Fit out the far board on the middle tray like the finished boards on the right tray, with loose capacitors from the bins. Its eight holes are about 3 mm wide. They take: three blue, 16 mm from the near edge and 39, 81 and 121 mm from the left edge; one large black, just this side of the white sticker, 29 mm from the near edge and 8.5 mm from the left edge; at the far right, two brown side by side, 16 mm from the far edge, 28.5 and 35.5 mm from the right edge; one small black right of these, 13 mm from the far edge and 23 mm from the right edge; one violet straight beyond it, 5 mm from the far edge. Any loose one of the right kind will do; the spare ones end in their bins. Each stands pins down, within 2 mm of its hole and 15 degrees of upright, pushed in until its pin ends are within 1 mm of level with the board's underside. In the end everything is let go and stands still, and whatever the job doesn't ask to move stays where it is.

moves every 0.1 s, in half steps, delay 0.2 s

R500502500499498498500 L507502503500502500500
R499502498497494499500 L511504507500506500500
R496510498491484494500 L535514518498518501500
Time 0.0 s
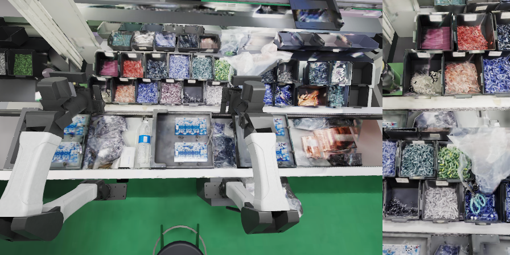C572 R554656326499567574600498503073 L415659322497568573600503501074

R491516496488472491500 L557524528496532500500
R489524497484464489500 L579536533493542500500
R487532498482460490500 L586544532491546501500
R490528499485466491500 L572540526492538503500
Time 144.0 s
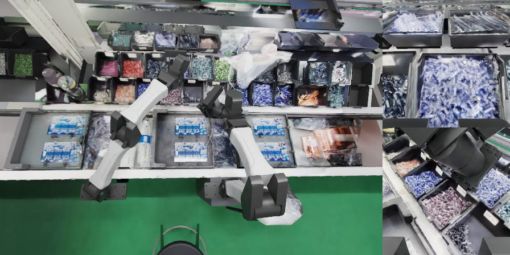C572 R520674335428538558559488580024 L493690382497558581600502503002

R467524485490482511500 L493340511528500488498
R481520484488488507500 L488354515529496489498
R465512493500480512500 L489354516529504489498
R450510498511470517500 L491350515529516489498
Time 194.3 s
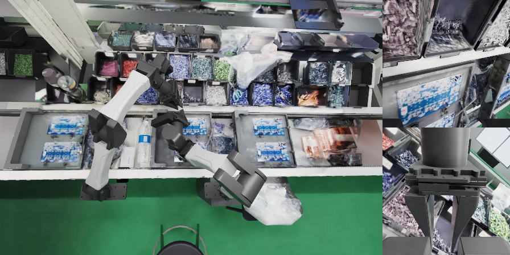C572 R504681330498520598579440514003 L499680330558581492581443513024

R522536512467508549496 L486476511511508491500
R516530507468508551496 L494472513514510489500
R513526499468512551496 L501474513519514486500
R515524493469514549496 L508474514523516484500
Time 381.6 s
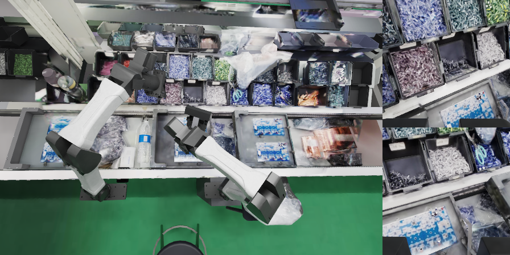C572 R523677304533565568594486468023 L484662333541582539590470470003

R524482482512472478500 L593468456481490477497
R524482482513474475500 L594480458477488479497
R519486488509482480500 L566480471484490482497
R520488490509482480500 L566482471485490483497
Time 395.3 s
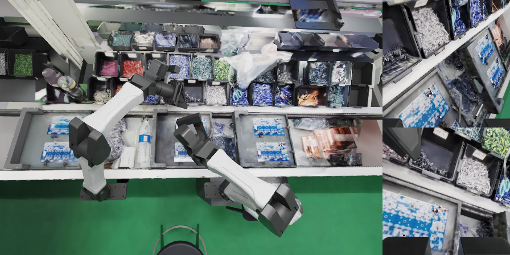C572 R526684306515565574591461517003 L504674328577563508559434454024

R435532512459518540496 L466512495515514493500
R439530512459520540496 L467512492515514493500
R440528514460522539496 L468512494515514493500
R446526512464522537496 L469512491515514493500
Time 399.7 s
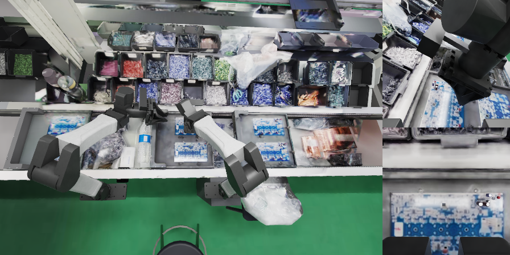C572 R515703311500594535600499502003 L484685319595528510515483403024

L503516479510504496500
L504522472514506496500
L506524468512506497500
L505516478508506497500
L505510481506504499500
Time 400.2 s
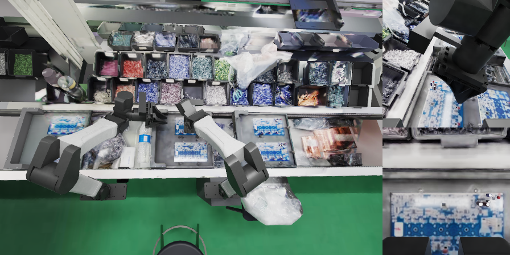C572 R515703311500594535600499502003 L484687316596526510513489401024

L504506483508504497500
L505508481508504497500
L506510482508504497500
L504510483506504499500
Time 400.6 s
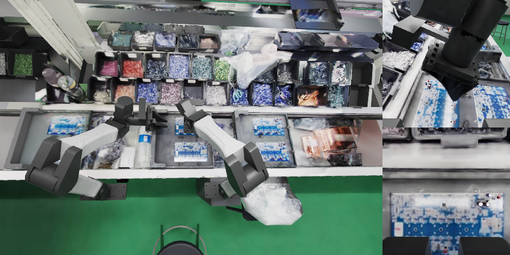C572 R515703311500594535600499502003 L485689313597524509511494401024

L503508486
L503504489504502500500
L504502491506502499500
L505502492
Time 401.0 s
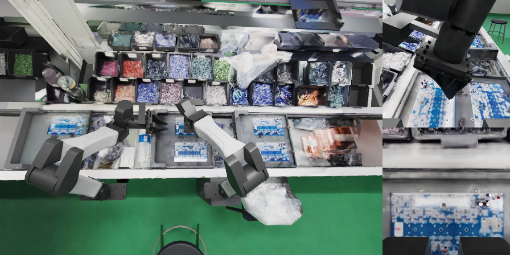C572 R515703311500594535600499502003 L485691311597523508509497400024

L504502495
L502502496
hold
hold
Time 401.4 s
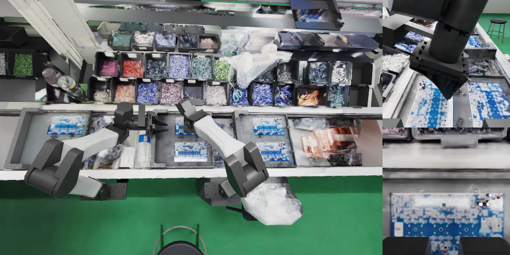C572 R515703311500594535600499502003 L485691310597522508508499400024

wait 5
R498504501
R498510501
R500512500
R501514497
R501512497
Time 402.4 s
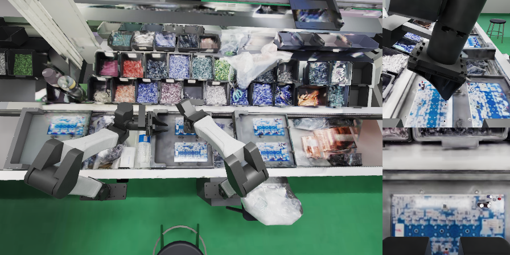C572 R514704311500594535600500502003 L485691309597522508508499400024

R501512497
R501512497
R501512497
R501512497
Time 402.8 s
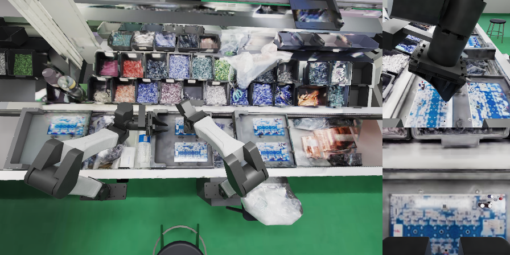C572 R514705311499594535600500502003 L485691309597522508508499400024

R499510498
R499510498
R499510498
R501510497
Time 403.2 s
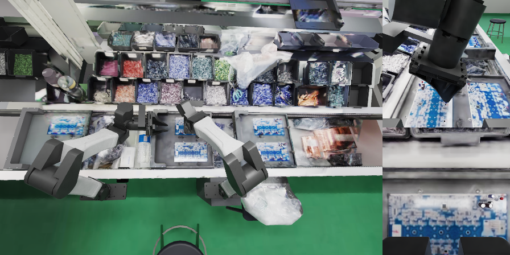C572 R515706311500594535600500502003 L485691309597522508508499400024

R501510497
R501510497
R501508497
R501508497
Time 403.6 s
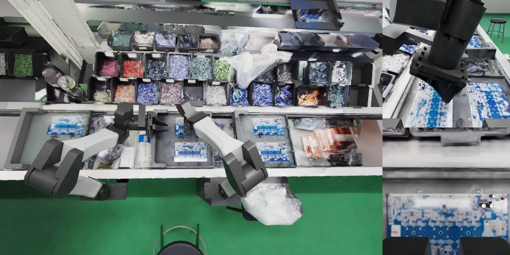C572 R515706311500594535600500502003 L485691309597522508508500400024

R501506497
R499506498
R499506498
R499506498
R499506498
R499506498
R499504498
R499504498
R501504497
R499504498
R501504497
R500504500
R498496501
R497488502503500501496
R495480503500500500496
R490472504497500499496
R483458499
R474446500
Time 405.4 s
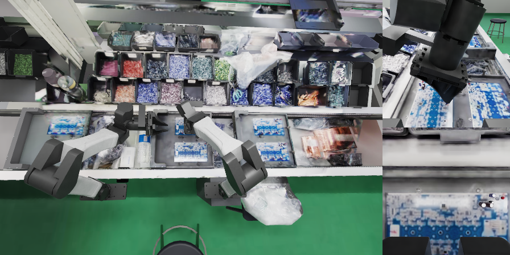C572 R515707311501594534600499502003 L485691309597522508508500400024

R476456510509502506496
R480468517511502507496
R488478519511502507496
R490482518510502505496
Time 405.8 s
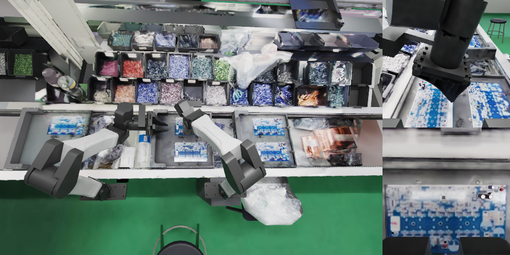C572 R515705308503596529600496502003 L485691309597522508508500400024

R494484513508500505496
R497486511507500503496
R499488510507500503496
R503488508
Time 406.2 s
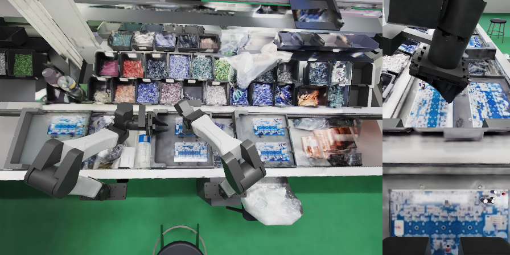C572 R514705310501595532600498502003 L485691309597522508508500400024

R506490506
R508490505
R506490506
R506490506
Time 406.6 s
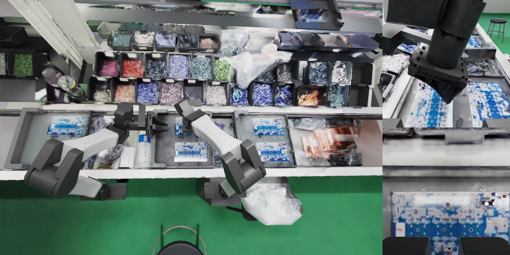C572 R513705311501595533600499502003 L485691309597522508508500400024

R505490504
R505488504
R503488505
R503488505
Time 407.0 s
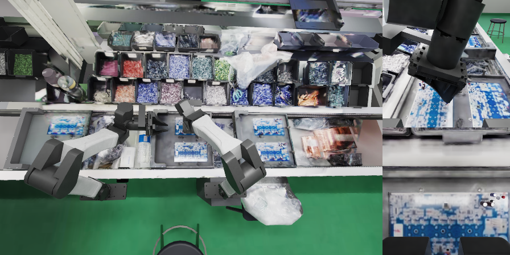C572 R514705311501594533600498502003 L485691309597522508508500400024

R502488503
R499488503
R499488503
R499488503
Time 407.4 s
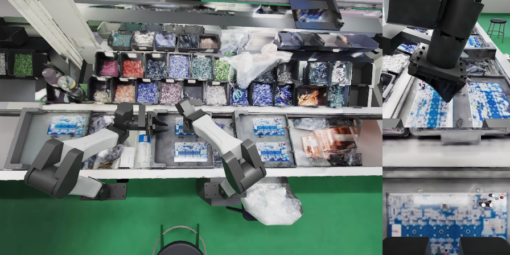C572 R514705311501594533600498502003 L485691309597522508508500400024

R499488503
R499490503
R498496501
hold
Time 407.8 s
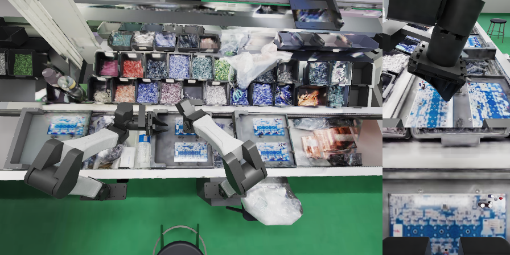C572 R514704311500594534600499502003 L485691309597522508508500400024

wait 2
R500502500
R499504498
R499506498
R501510497
R501512497
R501512497
R501510497
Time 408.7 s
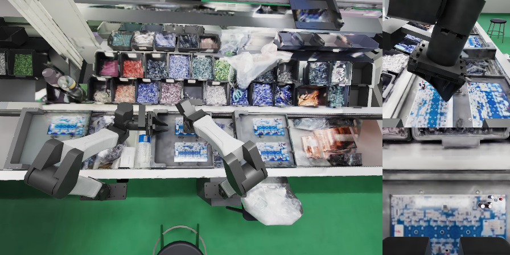C572 R514704312500594535600499502003 L485691309597522508508500400024

R499512498
R501512497
R501512497
R501512497
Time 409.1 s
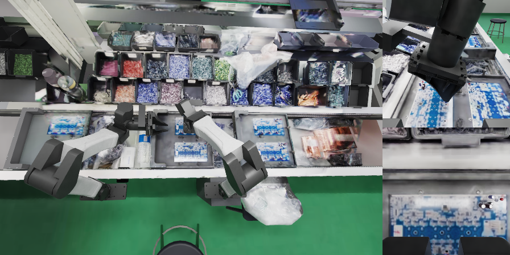C572 R514705312500594535600500502003 L485691309597522508508500400024

R501512497
R502514496
R502514496
R502514496
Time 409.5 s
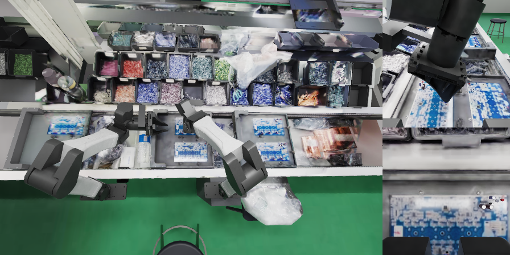C572 R514705312500594535600500502003 L485691309597522508508500400024

R501512497496500498496
R502512496
R502512496
R502512496
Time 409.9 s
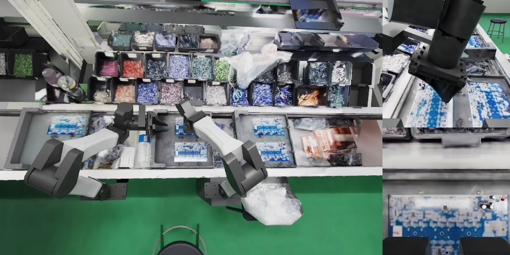C572 R514706312500594535600500502003 L485691309597522508508500400024

R502512496
R501512497
R501508497
hold
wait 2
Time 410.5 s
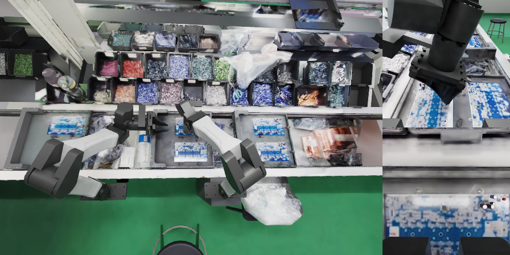C572 R514707311500594534600499502003 L485691309597522508508500400024

L501498502500500500495
L500498504500500500495
L504490514498496501500
R500502500 L505484523497494502500
L508468540496488505500
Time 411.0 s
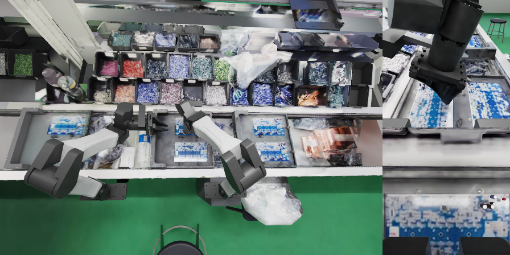C572 R514707311500594534600499502003 L485691309597522508508499400018

L509454553496484505500
R500502500500500500520 L510440562496480505500
R500502500500500500520 L509432567496478505500
R500502500500500500517 L506426567495476508500
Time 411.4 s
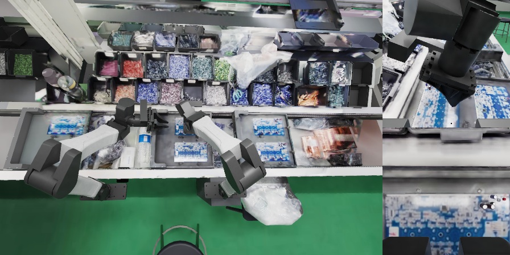C572 R515707311501594534600499502005 L486688314596526511513495401018

L505424565495474508500
L502430564497472507500
R500500500 L502436564497470507500
R500498500 L501452566494470506500
